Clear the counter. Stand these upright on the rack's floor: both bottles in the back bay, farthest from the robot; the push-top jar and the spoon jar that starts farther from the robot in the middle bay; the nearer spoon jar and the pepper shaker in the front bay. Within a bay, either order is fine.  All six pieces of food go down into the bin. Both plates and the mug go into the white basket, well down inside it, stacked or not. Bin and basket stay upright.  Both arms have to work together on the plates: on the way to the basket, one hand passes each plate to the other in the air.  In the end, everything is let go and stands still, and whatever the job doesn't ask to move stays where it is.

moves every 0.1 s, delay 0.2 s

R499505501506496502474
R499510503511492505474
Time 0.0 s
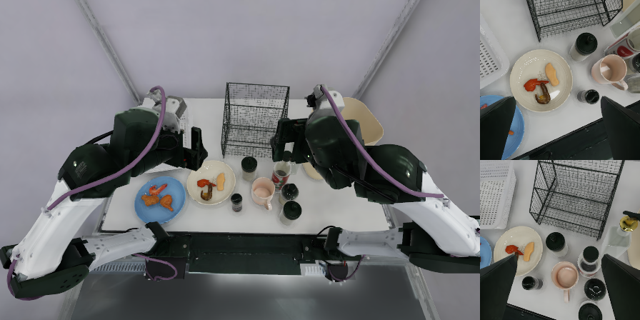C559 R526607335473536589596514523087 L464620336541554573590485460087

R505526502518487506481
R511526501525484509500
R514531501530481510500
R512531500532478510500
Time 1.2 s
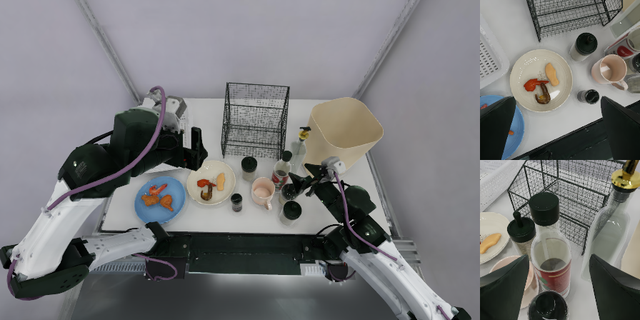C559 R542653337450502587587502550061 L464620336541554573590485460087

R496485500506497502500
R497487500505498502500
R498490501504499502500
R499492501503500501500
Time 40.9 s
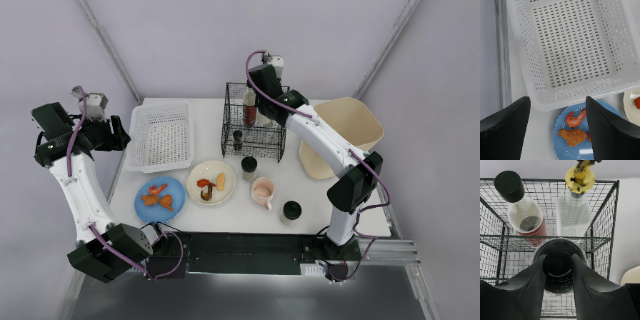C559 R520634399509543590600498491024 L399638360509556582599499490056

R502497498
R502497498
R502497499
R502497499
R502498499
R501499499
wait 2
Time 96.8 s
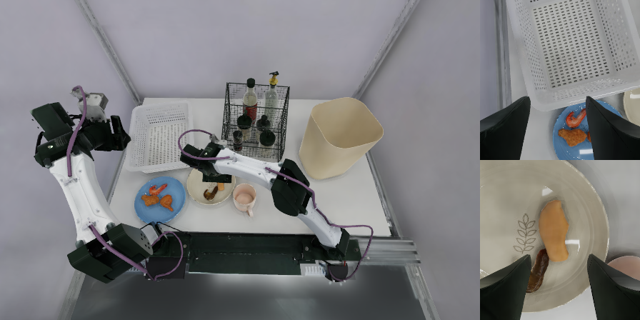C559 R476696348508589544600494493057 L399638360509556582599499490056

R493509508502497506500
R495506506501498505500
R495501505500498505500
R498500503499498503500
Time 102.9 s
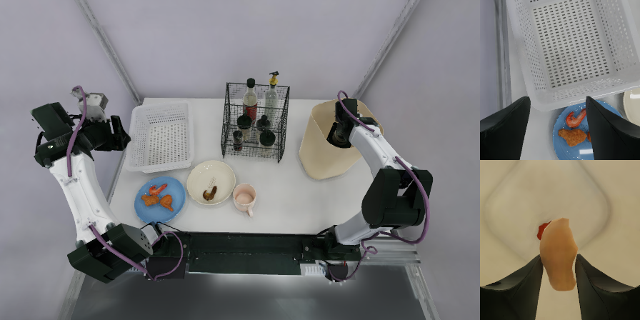C559 R589681370527588540587495451032 L399638360509556582599499490056

R492534508495503508490
R493531508496503507490
R495519511500502505490
R496508514503502503490
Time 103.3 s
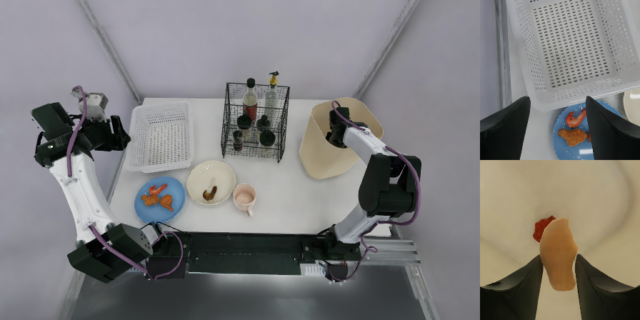C559 R587694367521594528587495451032 L399638360509556582599499490056

R497500517506502502490
R498497519507502501490
R498497518507502501490
R498497518506502501490
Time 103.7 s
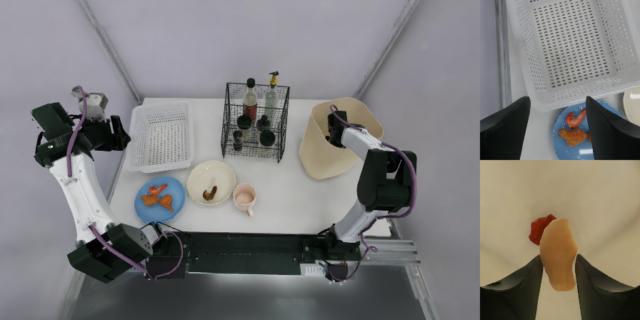C559 R586698366519595524587495451032 L399638360509556582599499490056

R499497516506501501490
R499497513504501500490
R499496510503500500490
R500495508
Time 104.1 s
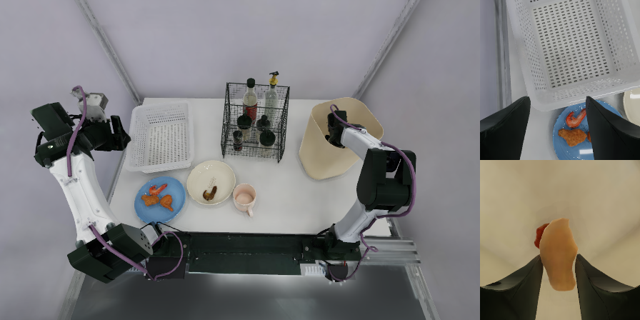C559 R586699368518595526586498449032 L399638360509556582599499490056

R500495505
R499497502
hold
hold
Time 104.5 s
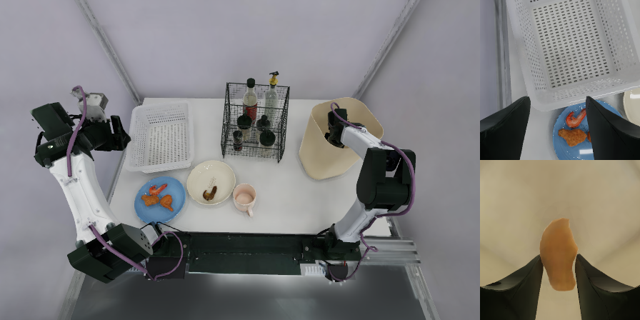C559 R586698370518594529586499449032 L399638360509556582599499490056

hold
hold
R501500499500500500514
R501500499500500500513
R500500499500500500513
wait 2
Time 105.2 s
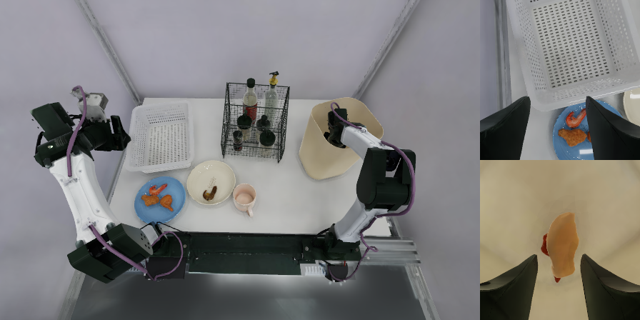C559 R586698371518594529586499449044 L399638360509556582599499490056

hold
hold
R504486503504500496500
R508471507509500493500
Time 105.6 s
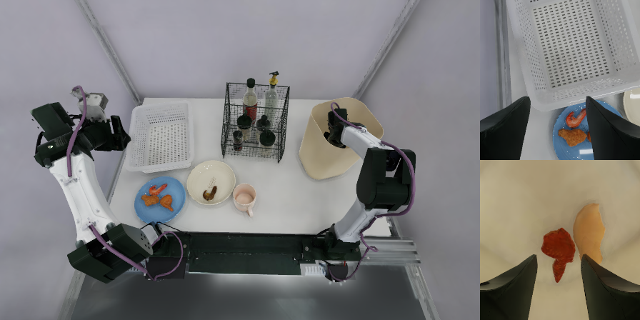C559 R586698371518594529586499449044 L399638360509556582599499490056

R512452510514499490500
R515436513518499487500
R514422512517499487500
R511417510514499488500
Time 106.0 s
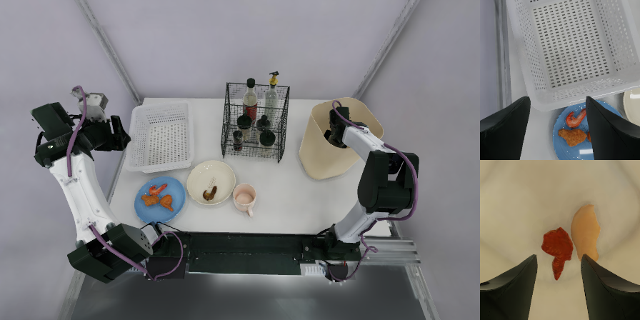C559 R587692372521592534586499449044 L399638360509556582599499490056

R509413505510500490500
R507413498506500491500
R506412492507500490500
R505411489509501488500
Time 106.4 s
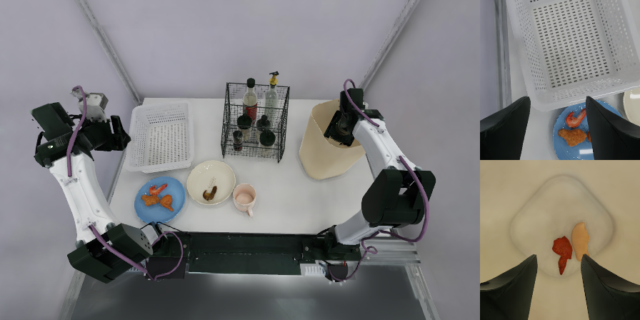C559 R590667378528582551586502449044 L399638360509556582599499490056

R503416484511501487500
R502416483513501486500
R502430482511502488500
R502441482509502490500
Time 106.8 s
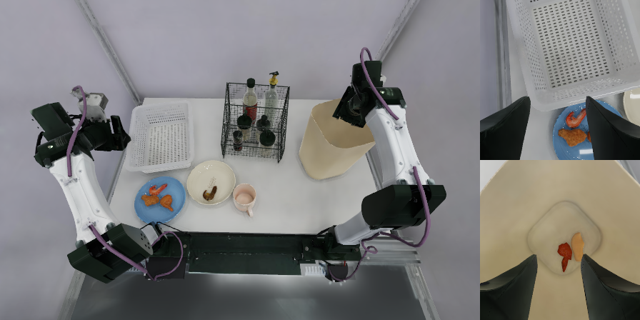C559 R589639379534571561587502450044 L399638360509556582599499490056

R491462479504502493500
R480476476500501495500
R459497472498499497500
R446511470497499499500
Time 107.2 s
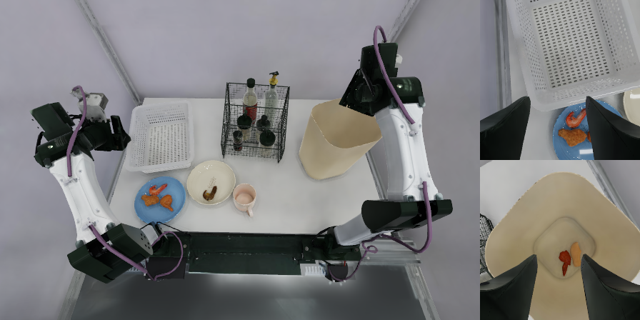C559 R586622376538562569587502451044 L399638360509556582599499490056

R439526468497499500500
R439535467496499501500
R440539469496500501500
R440537471497501501500
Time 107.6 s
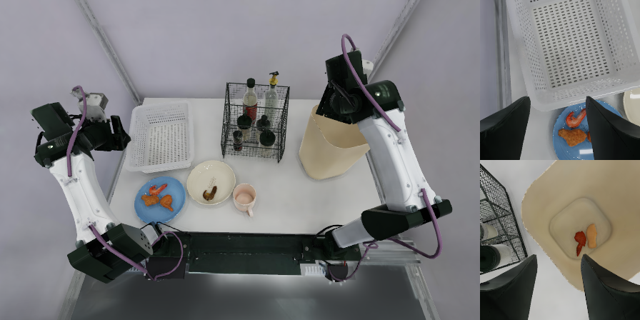C559 R565625368530564570592500460044 L399638360509556582599499490056

R438535473499501502500
R436537476499500502500
R436544478498499502500
R436548479497499502500
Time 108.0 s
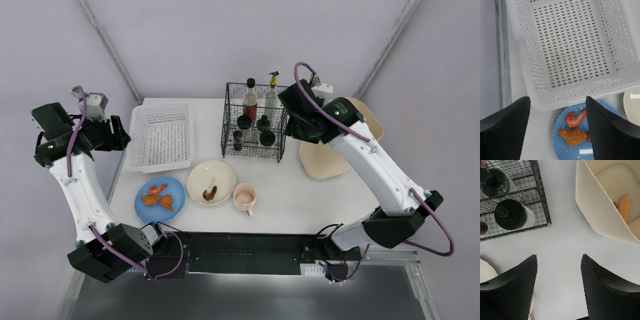C559 R541635358521568570595503469044 L399638360509556582599499490056

R437550478498498502500
R436549480500497503500
R437549480500497502500
R437549480499497500500
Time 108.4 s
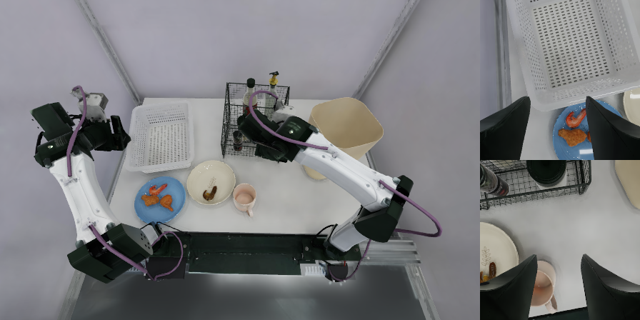C559 R519649349513573567597504476044 L399638360509556582599499490056

R436546480498497499500
R435542479497498497500
R430532480496498498500
R429526480495499498500
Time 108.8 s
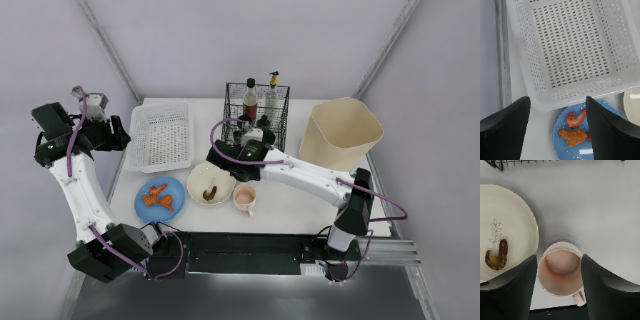C559 R499665341509576564599501484044 L399638360509556582599499490056

R435529482494499497500
R441534483494500495500
R461538491495500494500
R478539496497501494500
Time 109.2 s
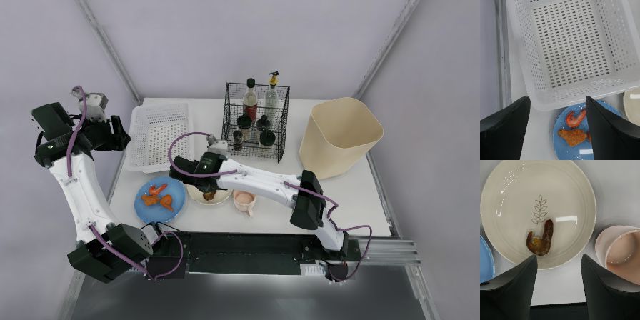C559 R472673337505578562599504488044 L399638360509556582599499490056

R500528498497501493500
R505512499499501495500
R505502500
R505500500
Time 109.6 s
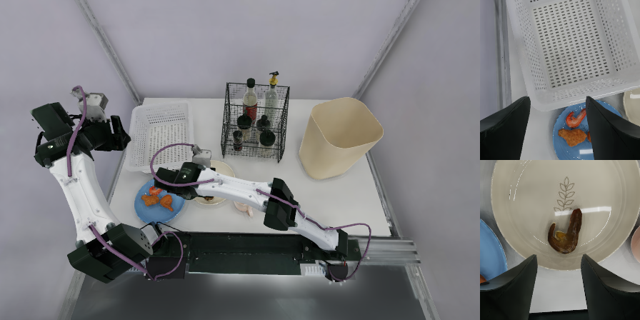C559 R462684335506580559599501489044 L399638360509556582599499490056

R506501500500501497500
R506502500500501497500
R506503500500501497500
R505503500
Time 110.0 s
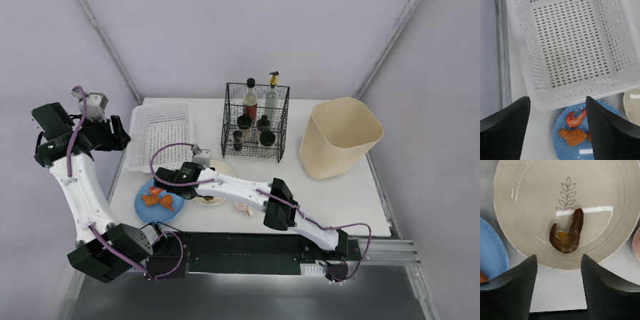C559 R461684335506580559599501489044 L399638360509556582599499490056

R504503501
R502503501
hold
hold
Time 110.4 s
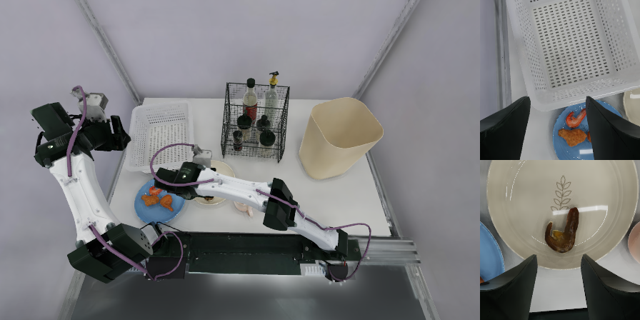C559 R463684335507581559599499488044 L399638360509556582599499490056

R500499502
R500499502
R500499502
R500499502
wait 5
R498509506501500501527
R494519511501499503527
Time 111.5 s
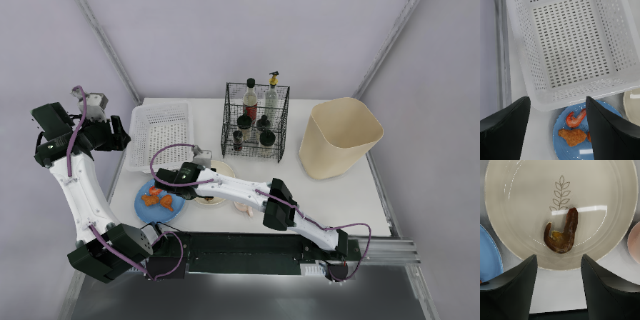C559 R463685335508581559599499488044 L399638360509556582599499490056

R495532513501499503519
R496536514501499503500
R494528511501499505500
R491520508502499507500
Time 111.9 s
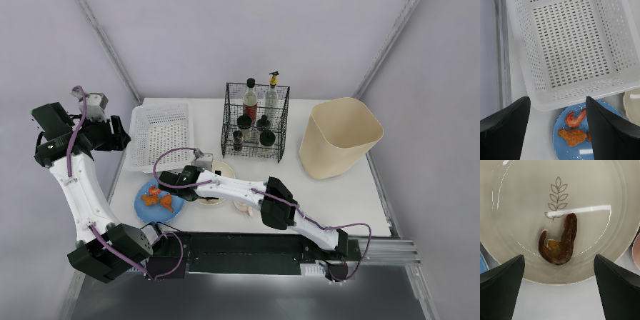C559 R464694337512580558599495487071 L399638360509556582599499490056

R492514504501499506500
R495512501501499504500
R495503501501499504500
R497502499500499503500
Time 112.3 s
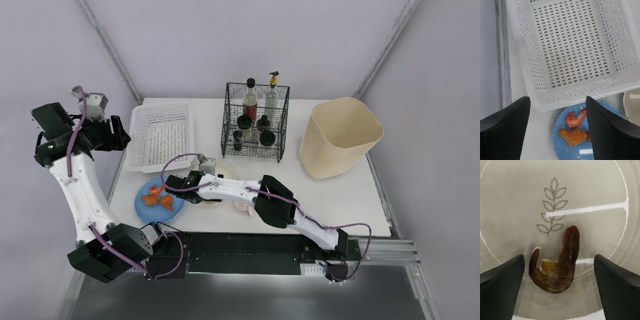C559 R465704339512580559599496487071 L399638360509556582599499490056

R499501498
R500501497
R501501496
R501501496
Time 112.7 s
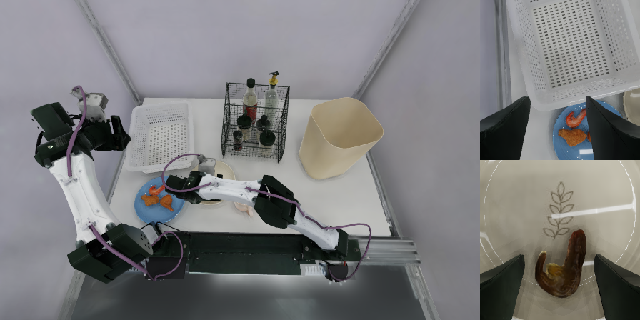C559 R464704340510579560599498486071 L399638360509556582599499490056

R501501496
R501501496
R501500496
R501500496
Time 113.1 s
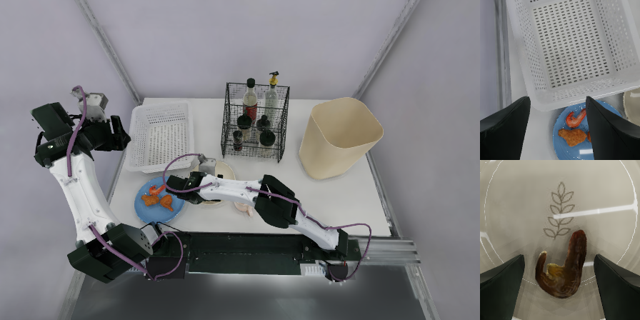C559 R464705340509579561599499486071 L399638360509556582599499490056

R501500496
R501501496
R501500497
R500500497
R500500498
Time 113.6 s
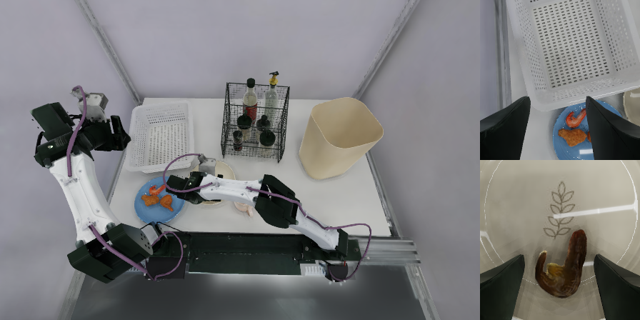C559 R464705340508579560599500487071 L399638360509556582599499490056

hold
hold
R500500499500500499460
R500500500500500499460
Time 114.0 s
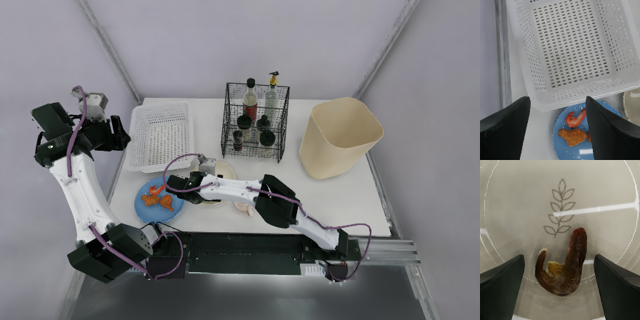C559 R464705339508580559599500487071 L399638360509556582599499490056

R501500500500500499460
R500500501501500499460
R500500501501500500460
R500500501501500500460
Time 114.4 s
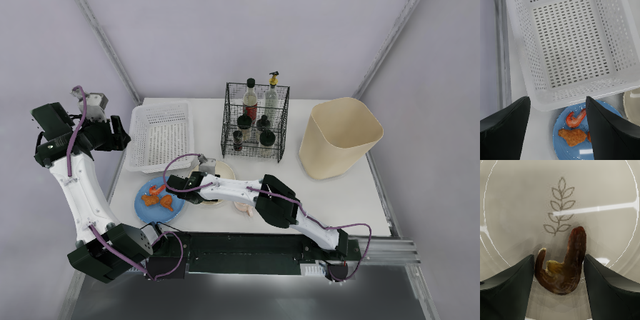C559 R464705339508580559599500488050 L399638360509556582599499490056

R504485500500500498490
R508471499500500496490
R511452502501500497490
R510439508503501500490
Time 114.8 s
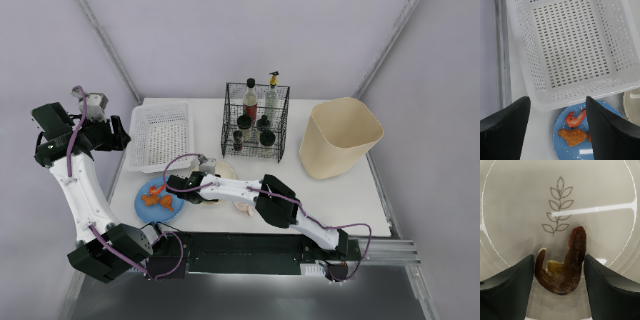C559 R465704338509581558599497488050 L399638360509556582599499490056

R526431516505503502490
R541423523507505503490
R557418530509507504490
R565420533510508504490
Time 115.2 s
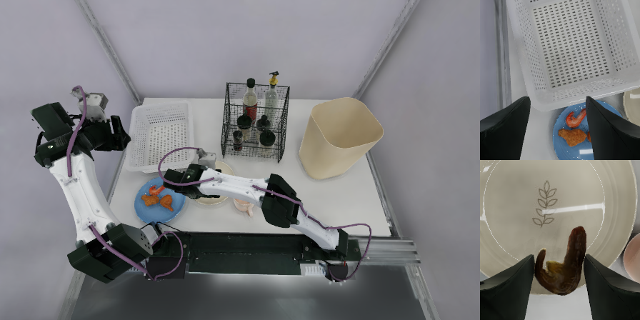C559 R469692338513581557599493488050 L399638360509556582599499490056

R569430532511508501490
R570440530511508499490
R571446529511508497490
R572446528511507497490
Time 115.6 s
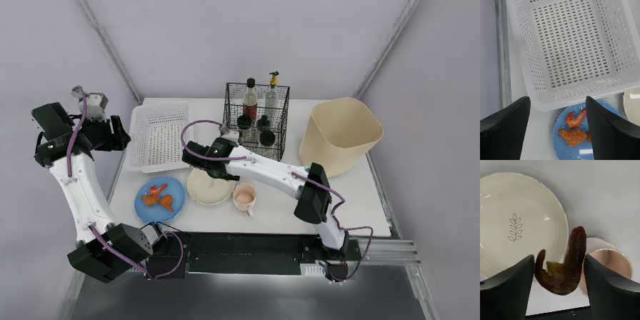C559 R488669345514580558598497480050 L399638360509556582599499490056

R574444528512507497490
R575444527512507497490
R575445528512507497490
R574448528511506496490
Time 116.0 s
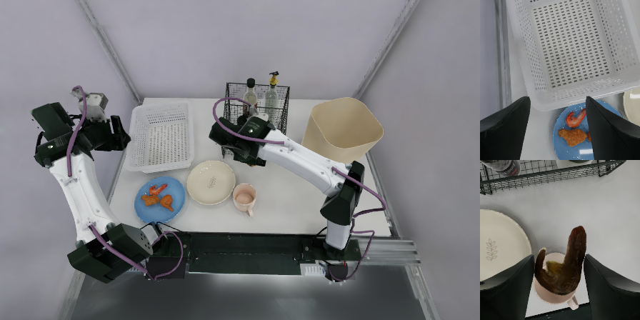C559 R510654351520577560596497473050 L399638360509556582599499490056

R575453529511506495490
R575454530511506495490
R576454530512505496490
R576452531512505497490
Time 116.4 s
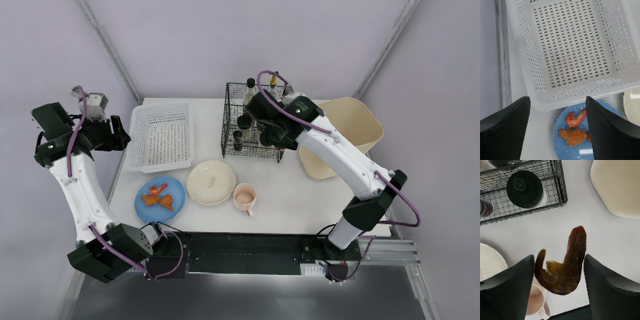C559 R533640358525574563594497466050 L399638360509556582599499490056

R573451532513504498490
R570450534514503500490
R569454537516502500490
R570456539517502501490
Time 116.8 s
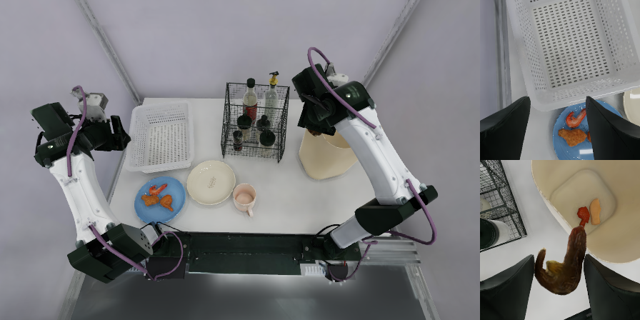C559 R560629364535570562590493457050 L399638360509556582599499490056

R558471539517501500490
R545483540516500500490
R523504535512498502490
R509520530507498505490
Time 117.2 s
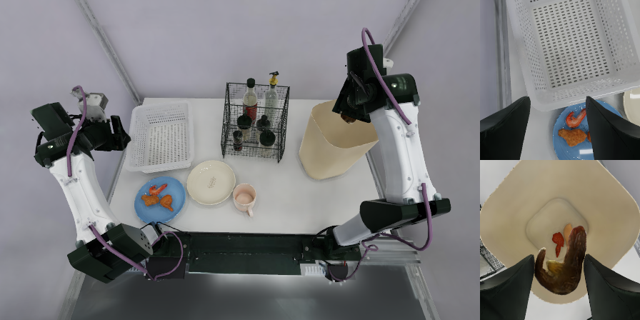C559 R584623370541567562586495449050 L399638360509556582599499490056

R501539527502498508490
R501549526499499510490
R502557526498500510490
R502561527499501510490
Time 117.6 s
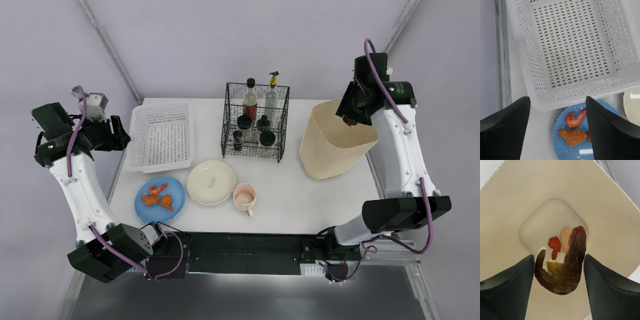C559 R588635373537572559587495451050 L399638360509556582599499490056

R501563528501501508490
R500565528503501506490
R499563525504501505490
R499560524506502505490
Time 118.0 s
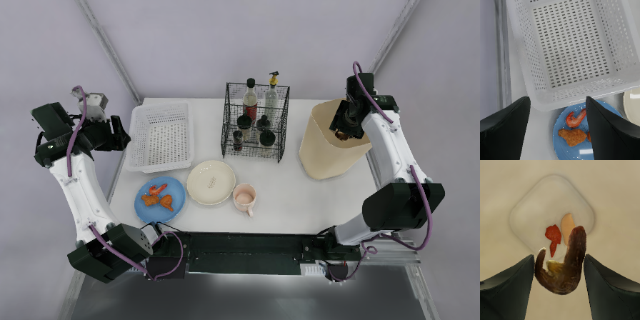C559 R589656373531582548588495452050 L399638360509556582599499490056

R499555521504502506490
R498553518502503507490
R497548515500503508490
R495547511498503508490
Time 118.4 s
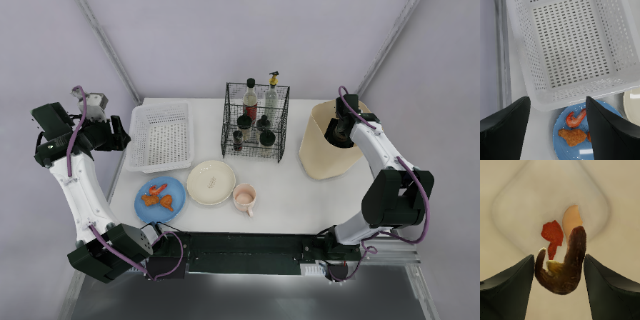C559 R588677371526587541588495453050 L399638360509556582599499490056

R496542509497504507490
R498538507497504506490
R500526509501504504490
R501515511504504502490
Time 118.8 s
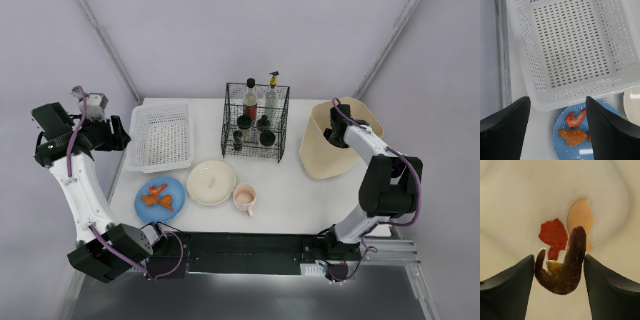C559 R586692369521593531588496453049 L399638360509556582599499490056

R501506514506503501490
R502502516507503501490
R502502515507503501490
R502502515507503501490
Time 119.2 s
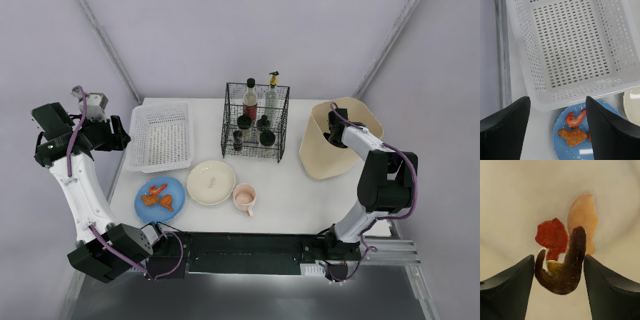C559 R586696368519594527588496453049 L399638360509556582599499490056

R502503514506503500490
R502503510504502500490
R501503507
R501501503
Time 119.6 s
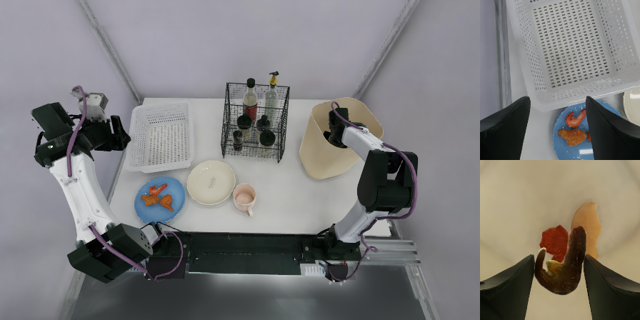C559 R586696371519593531587499451049 L399638360509556582599499490056

hold
hold
hold
hold
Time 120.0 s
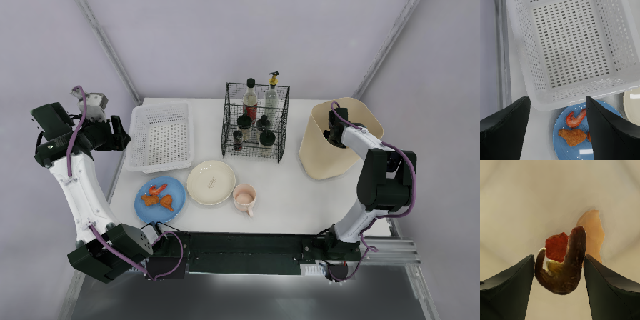C559 R586697372519593532587500451049 L399638360509556582599499490056

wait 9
R500500499500500500514
R500499499500500500513
R500499499500500500512
hold
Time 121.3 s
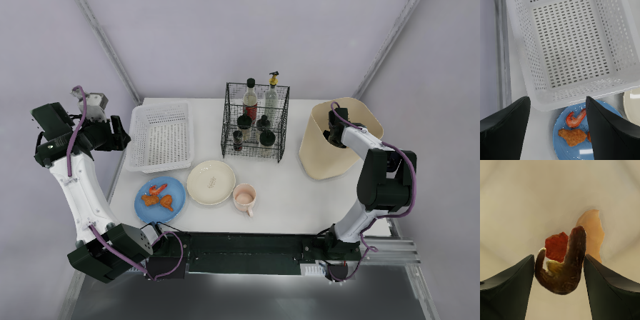C559 R586697372519593532587499451055 L399638360509556582599499490056

hold
hold
hold
R504486503504500497500
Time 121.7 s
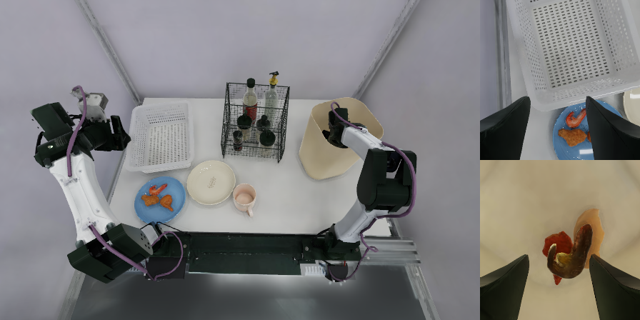C559 R586697372519593532587499451061 L399638360509556582599499490056

R507472505507500494500
R509452509512500491500
R511436512515500489500
R509422513515500490500
R508414514514500491500
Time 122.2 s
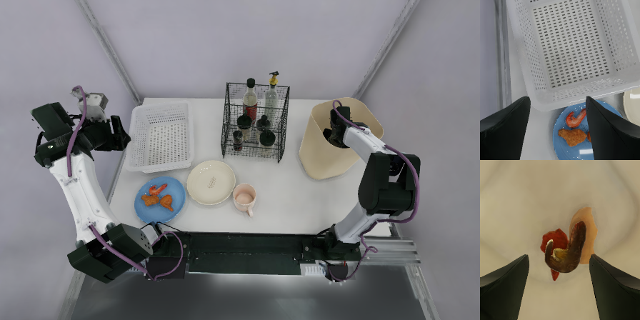C559 R588692371522591535586498450061 L399638360509556582599499490056

R505408511512500491500
R503407505510499492500
R500407500511499490500
R499406497514499489500
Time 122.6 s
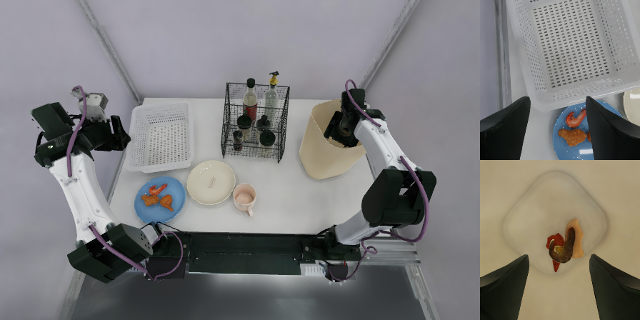C559 R591667376529583548586500448061 L399638360509556582599499490056

R498409493516499488500
R497409492517499488500
R496422492514499489500
R495435492511499491500
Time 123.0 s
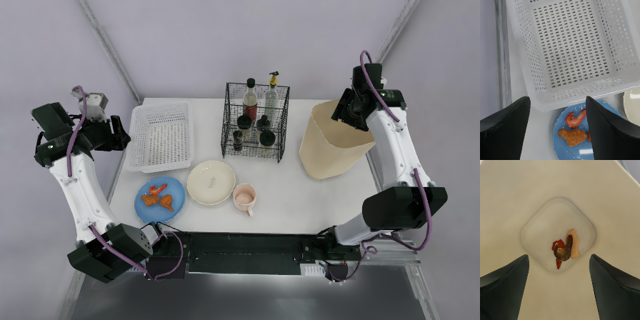C559 R590641377535572559586500449061 L399638360509556582599499490056

R484455488507494491500
R473469484504488491500
R454490477501479488500
R442502471501472486500
